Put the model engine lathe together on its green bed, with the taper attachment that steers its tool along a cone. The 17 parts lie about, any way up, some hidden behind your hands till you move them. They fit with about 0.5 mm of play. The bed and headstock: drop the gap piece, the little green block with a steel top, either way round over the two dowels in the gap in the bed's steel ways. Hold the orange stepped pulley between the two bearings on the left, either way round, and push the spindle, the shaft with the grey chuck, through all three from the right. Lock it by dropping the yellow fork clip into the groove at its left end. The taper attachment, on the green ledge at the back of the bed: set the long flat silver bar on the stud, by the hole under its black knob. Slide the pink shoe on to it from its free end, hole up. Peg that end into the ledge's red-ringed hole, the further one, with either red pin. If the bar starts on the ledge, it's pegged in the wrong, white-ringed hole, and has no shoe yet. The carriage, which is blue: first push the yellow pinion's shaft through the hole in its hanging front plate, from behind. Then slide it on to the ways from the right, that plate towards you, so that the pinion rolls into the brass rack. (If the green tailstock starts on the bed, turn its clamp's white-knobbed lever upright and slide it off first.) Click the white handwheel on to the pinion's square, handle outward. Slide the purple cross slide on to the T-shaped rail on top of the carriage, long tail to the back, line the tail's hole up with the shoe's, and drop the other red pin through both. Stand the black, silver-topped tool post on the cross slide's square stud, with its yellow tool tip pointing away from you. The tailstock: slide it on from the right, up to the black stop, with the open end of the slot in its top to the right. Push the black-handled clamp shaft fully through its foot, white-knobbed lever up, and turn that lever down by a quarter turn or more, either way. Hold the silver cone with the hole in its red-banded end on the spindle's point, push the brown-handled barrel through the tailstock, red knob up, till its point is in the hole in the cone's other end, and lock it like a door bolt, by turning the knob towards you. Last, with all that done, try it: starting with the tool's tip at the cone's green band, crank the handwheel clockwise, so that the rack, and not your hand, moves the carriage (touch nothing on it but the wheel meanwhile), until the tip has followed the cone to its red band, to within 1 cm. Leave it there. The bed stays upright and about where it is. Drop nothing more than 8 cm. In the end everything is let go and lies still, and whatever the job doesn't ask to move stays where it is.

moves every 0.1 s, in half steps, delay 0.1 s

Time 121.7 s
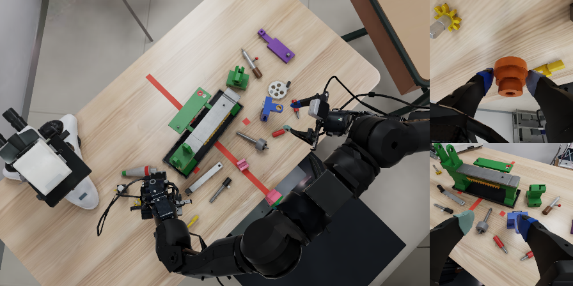C576 R545808345413543525529504596060e629749320 L459839282503598481600499510044e479762250

R477548474496512489500 L505476504520510501490
R473560463493512489500 L505470504523512500490
R482544478496510492500 L501478498514508501490
R484544482496510492500 L503480503516508500490
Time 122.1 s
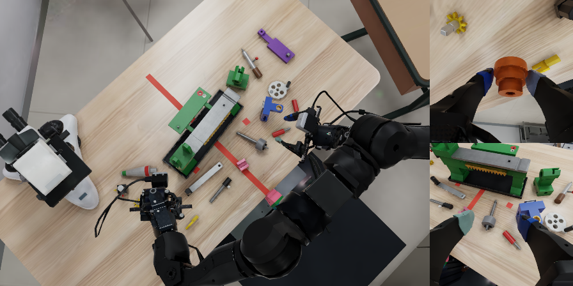C576 R541817340419550529536504593060e625758314 L460834283501600493600499503044e478758242

R485558480496512489500 L505476504518510499490
R483570473493514487500e463550457 L503470503521512499490
R485548483495510491500 L501480498516508500490
R486548486496512492500 L503480500516508500490
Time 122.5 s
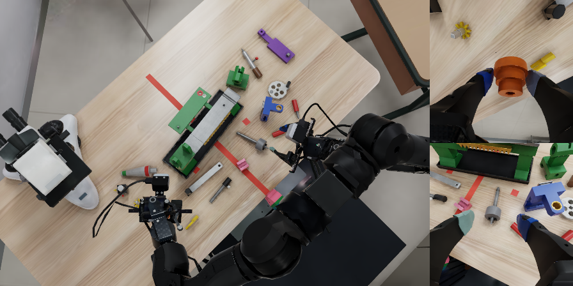C576 R539827336425557533542503591060e620764309 L460830284501600505600499497044e479755237

R487562487497512488500 L504476501518510499490
R486574479494514485500 L502470501520512501490
R487550487495510491500 L503480500514508501490
R489520494 L504472501520512501490
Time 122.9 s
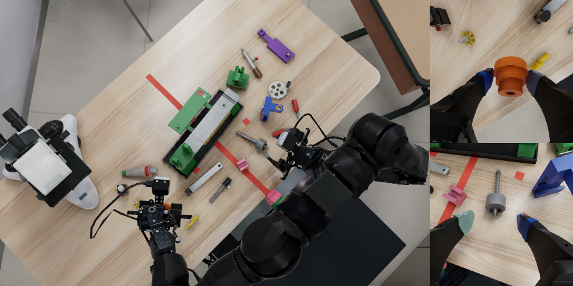C576 R537840333434565537550502586060e614771305 L460825285502598519599500490044e479749230

R493502502 L505460504530516501490
L502452501533518504490
L504454501533518501490
L509454502533518501490
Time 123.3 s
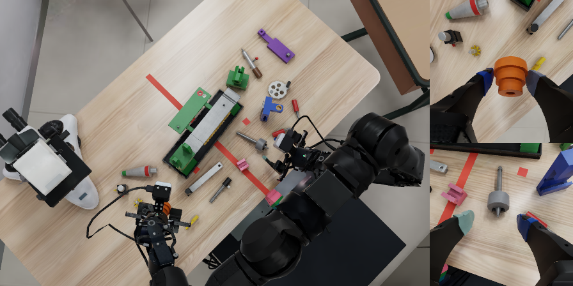C576 R537840333434565537550502586060e612772304 L461816286505591542598505478044e481741225

L504454501533518501490
L509454502533518501490
L506454502533516501490
L506456499532516502490
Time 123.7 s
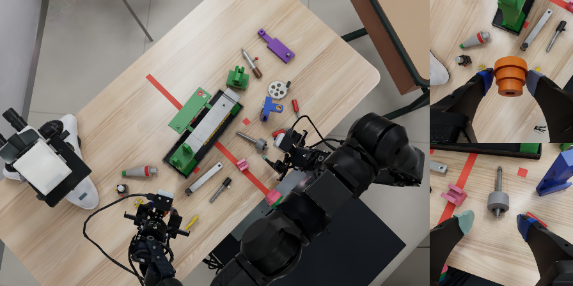C576 R536840333434565537550502586060e612772304 L462806288510577563594513468044e483734221

L504458501533516501490
L507460501533516501490
L506458502533516501490
L512476507532516502490
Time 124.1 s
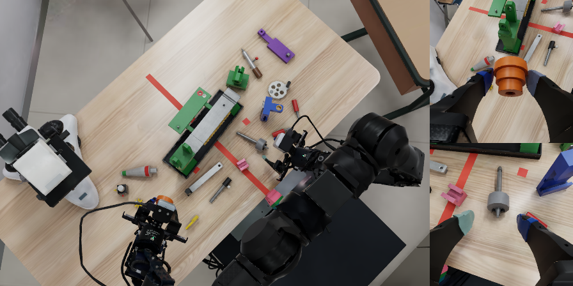C576 R536840333434565537551502586060e612772304 L464796289520559578589523461044e483732220

L516492513533516504490
L515518510531514499490
L507532503525512497490
L500534500518508499490
